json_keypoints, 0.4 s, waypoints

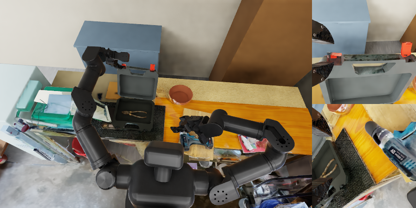R 369 -85 198, 37 45 -81, -77 63 0, 78. L 715 305 345, 51 -22 -83, -85 4 -53, 35. Camera -128 35 1239, 52 2 -85, 7 -100 2
{"right": {"points": [324.6, -139.3, 295.0, 407.4, -116.2, 198.0, 331.3, -54.0, 197.6]}, "left": {"points": [654.1, 331.5, 445.0, 692.1, 306.1, 330.7, 738.5, 303.7, 359.8]}}

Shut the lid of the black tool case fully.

{"right": {"points": [324.6, -139.3, 295.0, 407.4, -116.2, 197.9, 331.2, -54.0, 197.5]}, "left": {"points": [662.5, 326.3, 430.0, 706.7, 300.5, 319.4, 742.3, 298.7, 342.1]}}
